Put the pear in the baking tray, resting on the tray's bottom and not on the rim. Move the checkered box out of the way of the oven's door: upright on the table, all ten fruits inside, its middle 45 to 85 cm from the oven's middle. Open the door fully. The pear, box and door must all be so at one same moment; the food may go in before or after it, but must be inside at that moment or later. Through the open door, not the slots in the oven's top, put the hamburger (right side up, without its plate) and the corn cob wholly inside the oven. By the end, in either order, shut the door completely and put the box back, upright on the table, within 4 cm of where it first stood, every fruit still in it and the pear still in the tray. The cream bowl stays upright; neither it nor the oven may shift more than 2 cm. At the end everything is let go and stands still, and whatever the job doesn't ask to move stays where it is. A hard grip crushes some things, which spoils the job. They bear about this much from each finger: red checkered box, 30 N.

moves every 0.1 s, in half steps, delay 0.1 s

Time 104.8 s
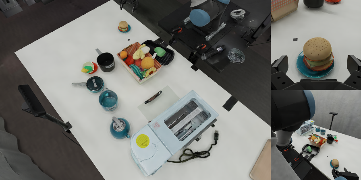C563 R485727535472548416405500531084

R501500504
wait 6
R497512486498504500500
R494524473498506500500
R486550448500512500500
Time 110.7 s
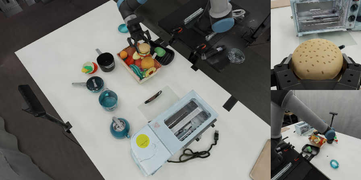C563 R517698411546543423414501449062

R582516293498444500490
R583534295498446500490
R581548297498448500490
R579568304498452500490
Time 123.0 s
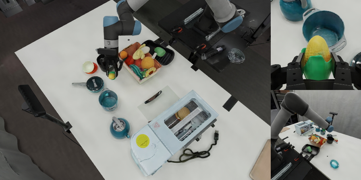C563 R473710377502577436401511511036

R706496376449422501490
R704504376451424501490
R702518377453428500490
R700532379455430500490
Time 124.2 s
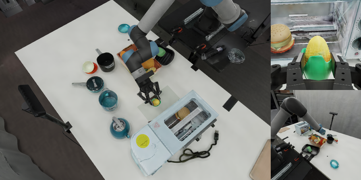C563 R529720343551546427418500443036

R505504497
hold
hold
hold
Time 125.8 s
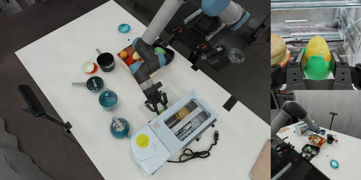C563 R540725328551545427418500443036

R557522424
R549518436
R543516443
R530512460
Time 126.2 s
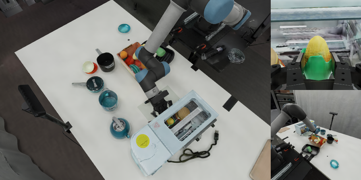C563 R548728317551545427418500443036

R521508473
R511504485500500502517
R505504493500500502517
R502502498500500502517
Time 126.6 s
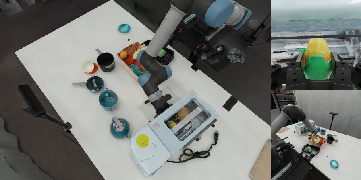C563 R550729314551545427418500443036

R500502498500500500517
R500502500500500500511
hold
hold
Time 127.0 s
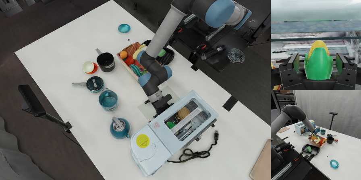C563 R550729314551545427418500443053

R491492514
R479486527
R459472554
R438458580
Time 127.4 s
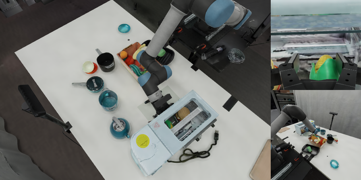C563 R549729316551546427418500443053

R415454605508500506460
R396452622515500511460
R384458633522498518460
R375464639530498522490
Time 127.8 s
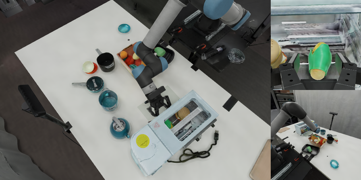C563 R540725326550549428418500443045

R392472621527496521462
R408476603525496519476
R436480570517498513487
R461484544510498508487
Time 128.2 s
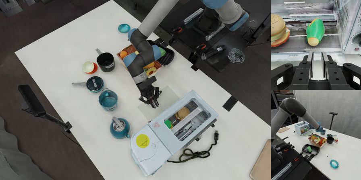C563 R526722342546561436419500441001

R477486524505500505500
R486488511
R491488506
R495488503
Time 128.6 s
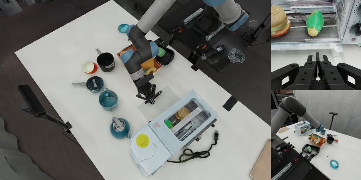C563 R524722344546564438419501441001

R497490503
R498492500
R500496500
hold
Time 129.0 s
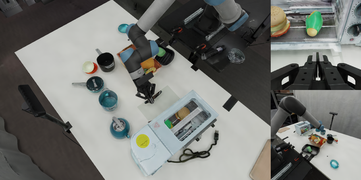C563 R523721345545564438419500442001

hold
hold
R502504500
R502504500
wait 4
R488508509502500502499
R475514518507498505499
R441528540517498511499
R413540559524498517499
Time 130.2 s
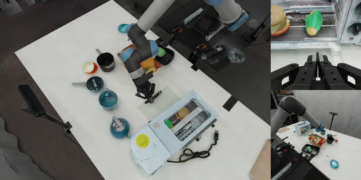C563 R522721345545565438419500441001

R396560566527498521499
R389576570529498520499
R406598556522498518499
R425616541517498513499
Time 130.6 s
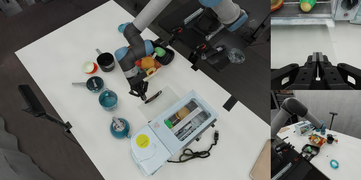C563 R511728352540574446420500441001

R455616518510498508499
R475610499507500505499
R498584480
R513560466
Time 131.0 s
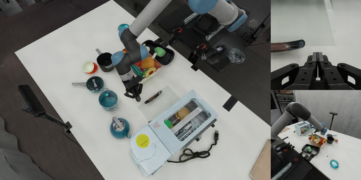C563 R505742355537578450420500440001

R517516465498500498499
R518478469495500497499
R518432471490500492499
R520398469485500489499
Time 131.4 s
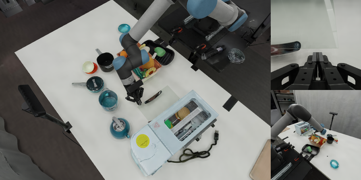C563 R507744352538577450420501440001

R526372459481500488499
R534360449478500486499
R545360437478500484499
R553366427476500485499
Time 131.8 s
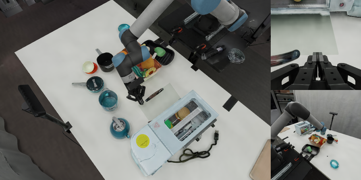C563 R510732348542572445420501440001

R564380412476500483499
R572392400476500483499
R574412399478500484499
R572428400478500486499
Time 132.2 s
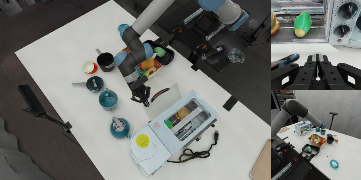C563 R519718336547562437420501440001

R561446415483500489499
R548460430486500493499
R535472447491500496499
R526484461
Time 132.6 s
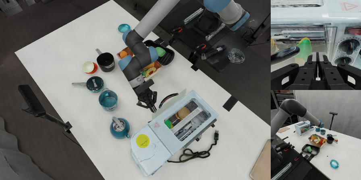C563 R525712328550556434420500440001

R515490474
R509494484
R504496489
R501498494
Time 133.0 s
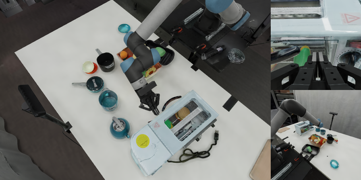C563 R528711324550554433420500440001

R499498496
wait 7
R492492512
R483482524
R467466553
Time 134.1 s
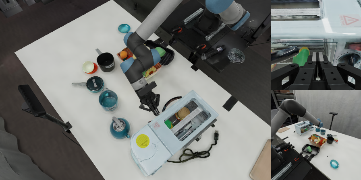C563 R528710324550554433420500440001

R452448578500502500499
R446448617500510500540
R446452650500516500540
R453466681502524502540
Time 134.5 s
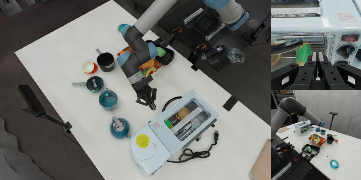C563 R522706334549554432419500442001

R459478702502530502540
R464488715502536502540
R468494722502538502540
R469496724502540502539
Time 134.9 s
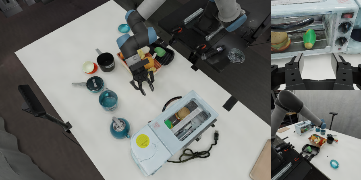C563 R517704355541555427413501451041

R471498726502540502538
R471498728502540502525
R471500728502540502510
R473500727502540502500
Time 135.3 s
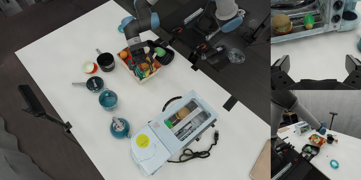C563 R513704382529555422406501466080

R473500727502540502500
R473500727502540502500
R473500727502538502500
R473504727502538502500
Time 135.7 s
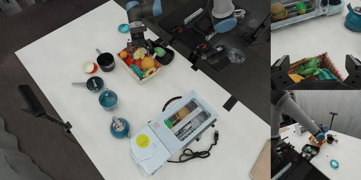C563 R509704409515556418402501483079

R473506727502538502500
R474526721502538502500
R475546717502538502500
R479584699502534502500
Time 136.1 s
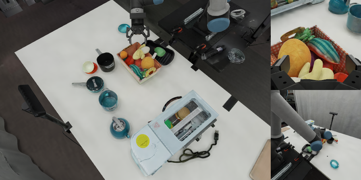C563 R505706436502557418400501499079

R482614682502530502500
R486638655502524500500
R488652630500520500500
R494634600500514500500
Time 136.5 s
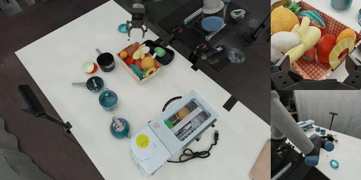C563 R502718458490557419401500512079

R496612575500510500500
R500576547500506500500
R502548528
R502526516
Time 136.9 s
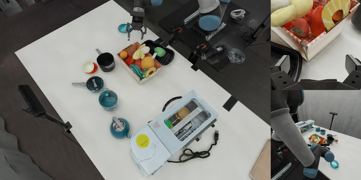C563 R501731468486557419401500517079

R500514510
R501506506
R501502504
hold
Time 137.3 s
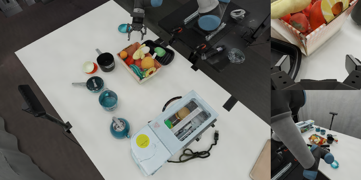C563 R501734469486557419401500517079

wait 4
R502504481500504500500
R504510464500506500500
R510518434500510500500
R513526411500514500500
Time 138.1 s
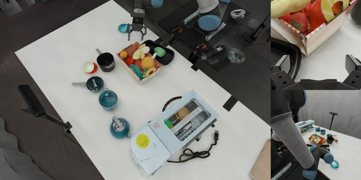C563 R501734468485557420402500518079

R514522407500512500500
R513518411500510500500
R513510421
R512506428
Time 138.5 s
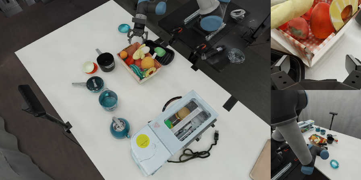C563 R502737458481558421403499523079

R513504423498500498500
R514502415498496498500
R516502398498492498500
R519502385498490498500
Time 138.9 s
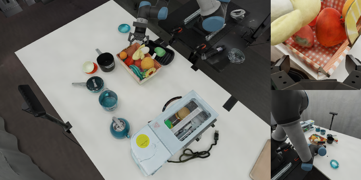C563 R503738450480558421403499524079

R519502375500488498500
R518500369500486500500
R512500364500482500500
R508500363500478500500
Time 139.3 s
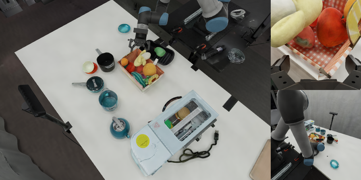C563 R506738434485558420402500518079

R502500362500476500500
R498500363498474498500
R494500362498472498500
R492502362500470498500
